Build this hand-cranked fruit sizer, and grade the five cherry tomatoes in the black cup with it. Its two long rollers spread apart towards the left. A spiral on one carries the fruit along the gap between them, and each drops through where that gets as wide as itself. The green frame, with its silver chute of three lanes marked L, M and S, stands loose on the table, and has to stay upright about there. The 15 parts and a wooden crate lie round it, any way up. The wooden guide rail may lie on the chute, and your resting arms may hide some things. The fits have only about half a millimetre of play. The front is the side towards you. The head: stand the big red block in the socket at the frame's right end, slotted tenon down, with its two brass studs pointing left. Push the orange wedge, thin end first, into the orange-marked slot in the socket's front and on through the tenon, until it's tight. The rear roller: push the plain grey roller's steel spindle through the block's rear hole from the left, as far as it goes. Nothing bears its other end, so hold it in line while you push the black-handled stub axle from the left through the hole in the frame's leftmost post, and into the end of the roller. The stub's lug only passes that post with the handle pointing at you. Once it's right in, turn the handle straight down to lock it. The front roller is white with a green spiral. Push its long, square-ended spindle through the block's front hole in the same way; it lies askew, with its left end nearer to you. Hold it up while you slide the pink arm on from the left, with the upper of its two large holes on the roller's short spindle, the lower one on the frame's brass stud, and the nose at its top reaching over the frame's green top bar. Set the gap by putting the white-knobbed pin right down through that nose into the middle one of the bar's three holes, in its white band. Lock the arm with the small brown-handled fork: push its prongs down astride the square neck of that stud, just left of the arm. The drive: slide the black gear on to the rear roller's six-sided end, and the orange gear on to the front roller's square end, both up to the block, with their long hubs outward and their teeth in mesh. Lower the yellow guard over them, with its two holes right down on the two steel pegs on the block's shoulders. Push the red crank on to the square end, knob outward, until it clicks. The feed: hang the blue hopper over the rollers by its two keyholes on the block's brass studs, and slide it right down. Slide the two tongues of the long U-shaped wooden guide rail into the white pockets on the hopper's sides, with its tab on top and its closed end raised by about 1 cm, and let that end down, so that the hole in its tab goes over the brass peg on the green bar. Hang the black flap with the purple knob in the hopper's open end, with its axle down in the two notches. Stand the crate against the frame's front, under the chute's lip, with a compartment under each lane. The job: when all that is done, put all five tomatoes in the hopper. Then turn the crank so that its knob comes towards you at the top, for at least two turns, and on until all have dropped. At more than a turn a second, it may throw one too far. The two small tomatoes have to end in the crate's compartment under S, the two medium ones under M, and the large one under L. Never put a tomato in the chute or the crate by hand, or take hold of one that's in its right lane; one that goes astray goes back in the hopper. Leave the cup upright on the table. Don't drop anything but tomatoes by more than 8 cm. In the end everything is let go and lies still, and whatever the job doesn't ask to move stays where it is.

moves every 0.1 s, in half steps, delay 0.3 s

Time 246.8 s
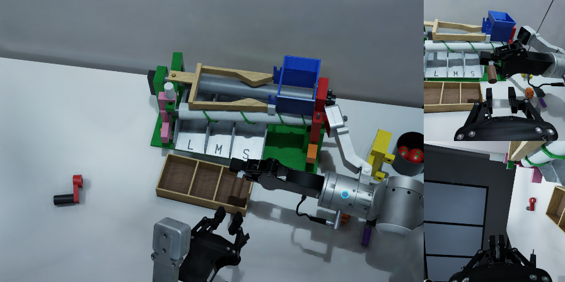C560 R505719362404503529507599515004e584696269 L505719341547517587585466460023e399722259

L479496507483512470500
L481498507483514470500
L482500513484512472500
L484504515482512472500
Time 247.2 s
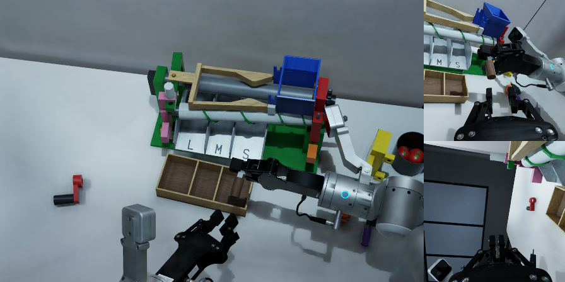C560 R505719362404503529507599515004e584696269 L503719340561517578570442458023e391718255

L490504518481512470500
L493508519481512470500
L495508519481514470500
L495506519482514472500
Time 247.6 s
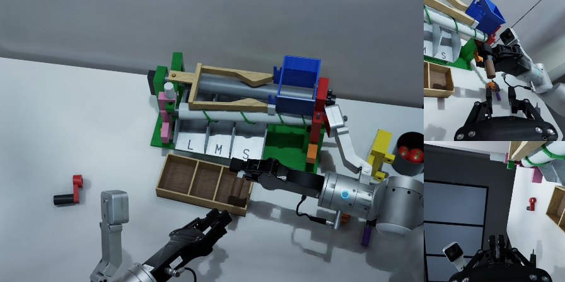C560 R505719362404503529507599515004e584696269 L502719341572512568550423460023e387715252

L495506521484512472500
L497502521483512470500e520516501
L496502515489506481500
L496502515489506481500
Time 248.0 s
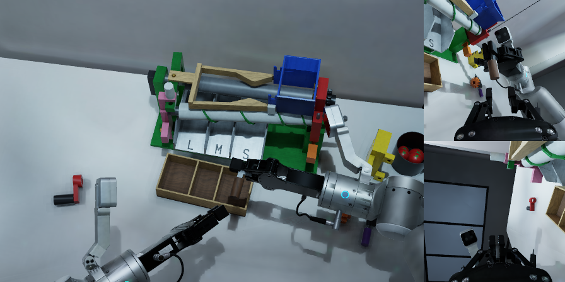C560 R505719362404503529507599515004e584696269 L501720344582503558525408469023e387716252

L500504512484512474500
L497506521481514470500
L497502523483514470500
L496500517491506483500
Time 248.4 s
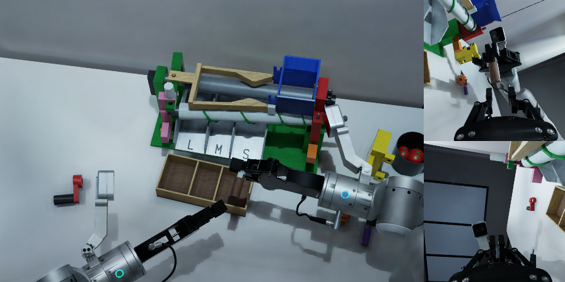C560 R505719362404503529507599515004e584696269 L502721345585496552510403476023e390718253

L499500508
hold
hold
hold
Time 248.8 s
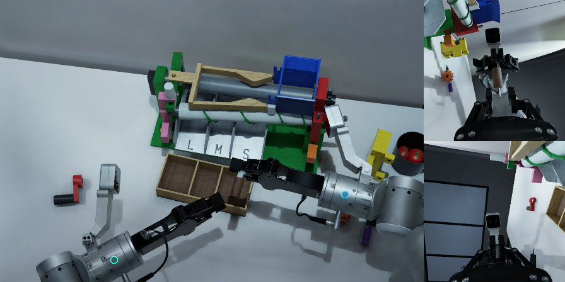C560 R505719362404503529507599515004e584696269 L501722348588487547493401485023e394720255

L514498510
L527498516504498497500
L522498513
L518498510
L516498512504498499500
L518498511
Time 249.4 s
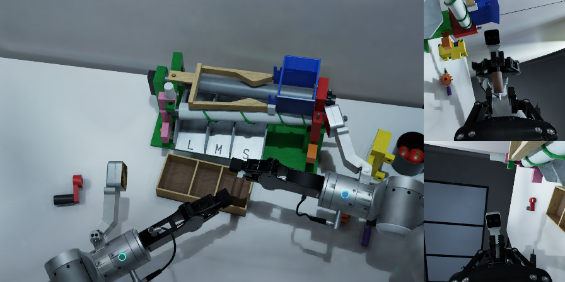C560 R505719362404503529507599515004e584696269 L505722349587485547492402483023e397721257

L511498508
L511498506
L511498508
L513498508
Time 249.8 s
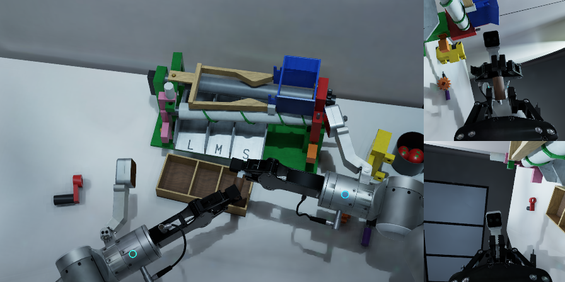C560 R505719362404503529507599515004e584696269 L508721351587484547492402482023e400723258

L509498509
L505500505500500500477
L500500502500500500477
L500498500502500500486
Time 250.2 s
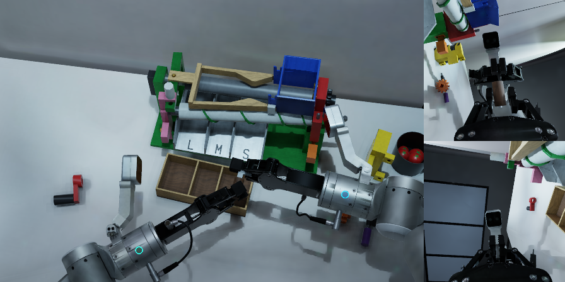C560 R505719362404503529507599515004e584696269 L510721352587484547492402482023e402723260

L500498500502500500486
L500498500500500500486
hold
hold
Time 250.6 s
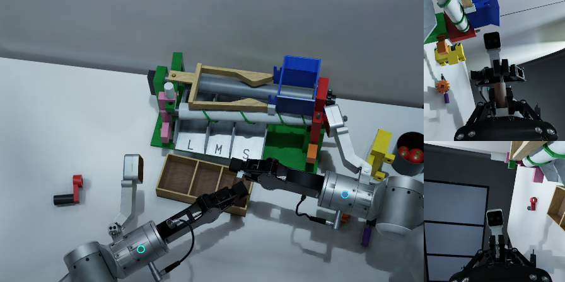C560 R505719362404502529507599515004e584696269 L510721353587484547492402482015e402723260

R502502500500500500514
R500502500500500500509
R518500495500500500506
R529498490
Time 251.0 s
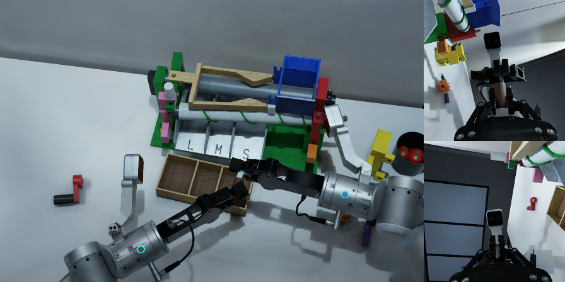C560 R505719362404502529507599515005e585696269 L511721353587484547492402482015e402723260

R529500490
R519500491
R517500489
R517500491e518486495
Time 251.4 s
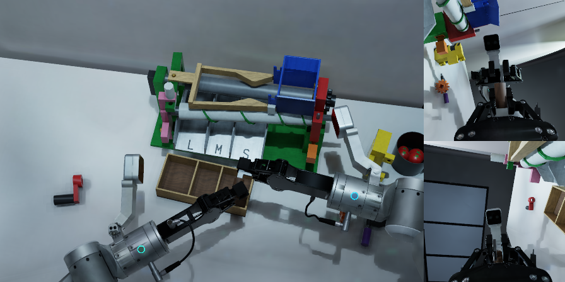C560 R509719362404502529507599515012e586696268 L511721352587484547492402482015e402723260

R513500492e516484496
R513498494
R513498494
R513498494
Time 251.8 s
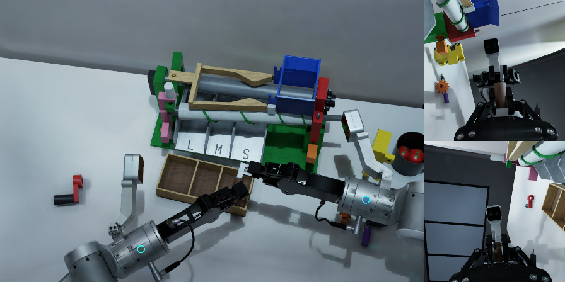C560 R513719360404502529507599515012e589695267 L511721353587484547492402482015e402723260

R507498493
R501498496
R497498496
R497498496
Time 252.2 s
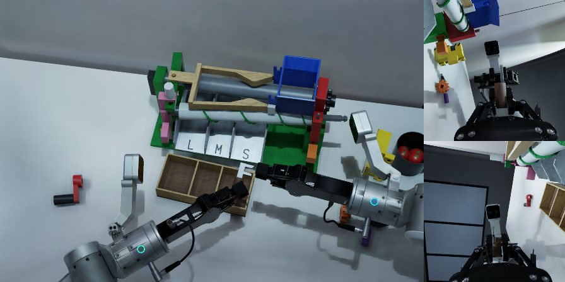C560 R516719359404503529507599515012e590693266 L511721353587484547492402482015e402723260

R497498496
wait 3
L478500491504494514490
L457502480506490529490
L444504488505490536490
L442502503505490536490
L440500519507490533490
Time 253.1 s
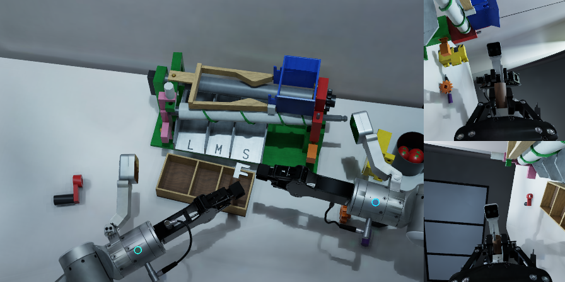C560 R516719359404502529507599515012e591693266 L506721351586492551503402479015e397721259

L441500525507490533490
L440500529507490535490
L440496529507490535490
L440498529507490535490
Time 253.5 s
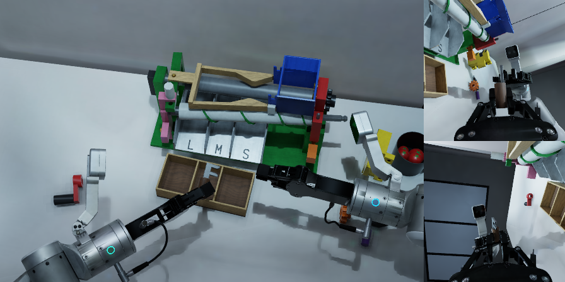C560 R516719359404502529507599515012e591693266 L494722354582511557528407478015e387713257

L442496529507490535490
L442498529507490535490
L442498531507490533490
L450506532507490533490
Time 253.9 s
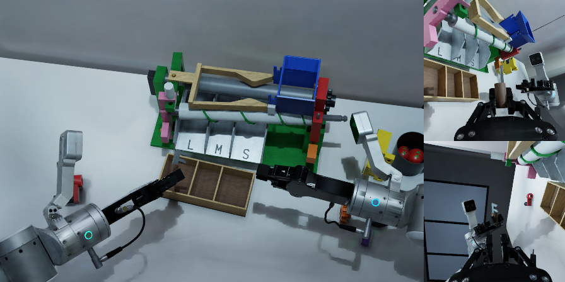C560 R516719359404502529507599515012e591693266 L483722360573526563550416477015e382707258

L456512533507490535490
L474530532507490535490
L485544537507490535490e530522526
L499554535505490534490e539528531
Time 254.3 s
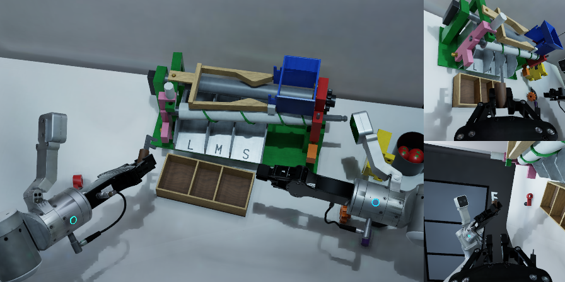C560 R516719359404502529507599515012e591693266 L471723366560540570570432478015e379702261

L501556536503490532490
L501556536505490534490
L500556538505490534490
L503556536505490534490
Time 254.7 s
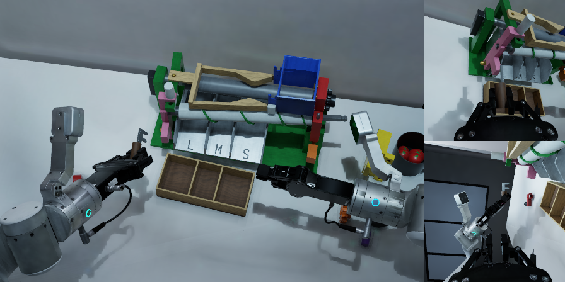C560 R516719359404502529507599515012e591693266 L468732374542549576587454481015e384705266

L501552532504490530490
L505536519501496520490
L505528518500496516490
L505524519502494516490
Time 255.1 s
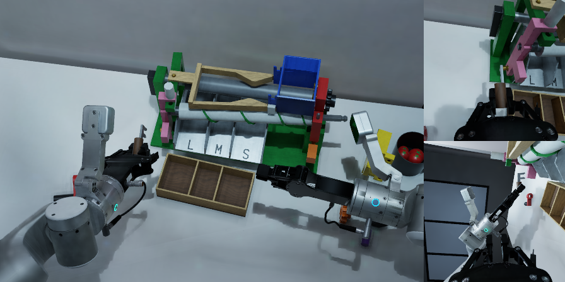C560 R516719359404502529507599515012e591693266 L467742382524554581596477487015e393709273

L509526517502496514490
L506520513502498512490
L507512509501498508490
L511508506
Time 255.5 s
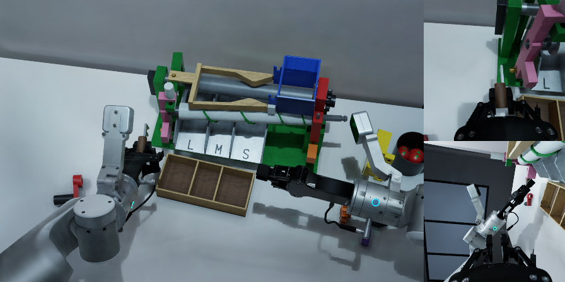C560 R516719359404502529507599515012e591693266 L467748386514555582599489491015e399710277

L513506506
L513506508501500504490
L515506508
L513506504
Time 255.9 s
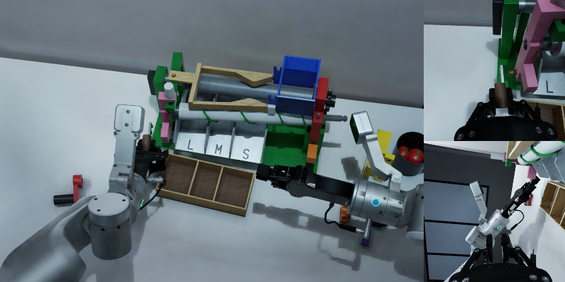C560 R516719359404502529507599515012e591693266 L469750388511555583599493492015e403711279

L504504501
hold
hold
hold
